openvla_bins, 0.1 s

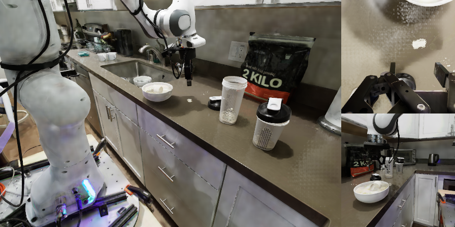R 94 -156 839, 14 83 53, 16 -55 82, 65. Camera 408, 0 -86 -50

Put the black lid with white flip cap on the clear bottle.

137 129 127 128 123 125 189
